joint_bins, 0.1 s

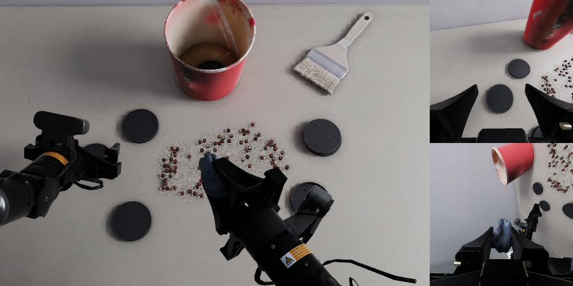R joints 82 72 -30 67 -52 71, 199 -9 274, 81 58 -14, -37 32 -87, 33. L joints -13 94 -26 1 -19 -2, 332 224 73, 70 -16 -70, -22 -98 0, 93. Camera -2 -8 850, 40 1 -92, 0 -100 -1

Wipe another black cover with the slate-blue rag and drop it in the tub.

128 128 128 128 128 128 0 129 128 129 129 127 128 239
